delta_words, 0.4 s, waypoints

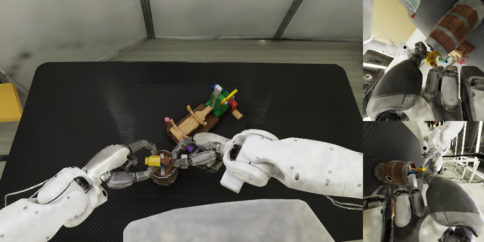R -20 637 184, -87 36 -35, -3 -73 -69, 10, tips -36 -88 194, -34 -102 193, -18 -77 99, 1 -78 93, 19 -85 82. L -74 640 182, 87 50 2, -2 0 100, 24, tips -46 82 195, -45 115 197, -21 74 101, -1 77 95, 18 83 84. Camera 786, 0 91 42, 100 0 0

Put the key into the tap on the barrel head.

R left 6 tipaway 0 close 10t500500500i500500500 L right 0 tipaway 0 close 24t500500500i500501500l500500500
